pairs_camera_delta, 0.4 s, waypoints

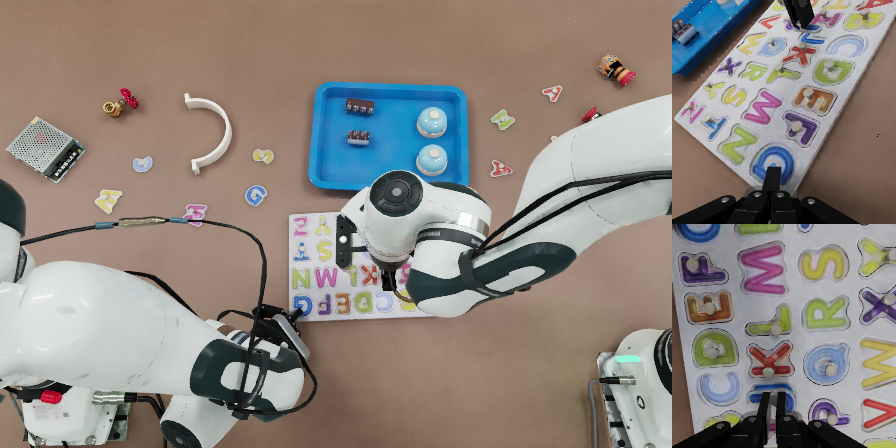R 98 85 1034, 4 35 94, 1 -94 35, 8. L -78 175 1028, 39 -33 86, 57 82 6, 0. Camera 1043, -3 -35 -93

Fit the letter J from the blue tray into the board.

R: position x=+2 y=+1 z=+0 rotation rx=-0.1 ry=-0.1 rz=+0.3 grip=-8 | L: position x=-5 y=+7 z=+12 rotation rx=-0.3 ry=-1.2 rz=+0.4 grip=-1
